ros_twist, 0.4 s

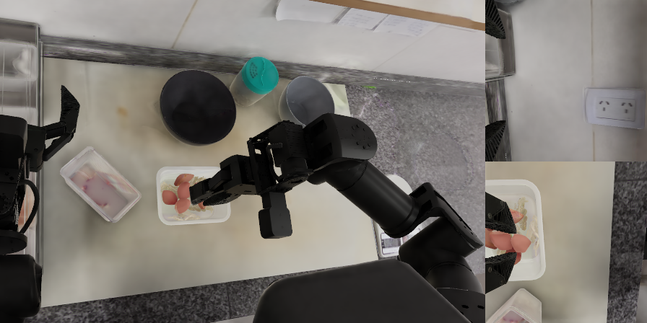R 290 -78 104, -13 29 -95, 4 96 29, 26. L 491 223 208, 96 -14 -24, -14 -99 1, 95. Camera 153 204 894, 24 -43 -87, -12 -90 41

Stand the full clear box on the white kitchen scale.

right_twist: {linear: {x: 0.047, y: -0.162, z: -0.037}, angular: {x: -0.40, y: -0.29, z: 0.03}}
right_gripper: {position: 0.026}
left_twist: {linear: {x: 0.000, y: 0.000, z: 0.000}, angular: {x: 0.00, y: 0.00, z: 0.00}}
left_gripper: {position: 0.095}
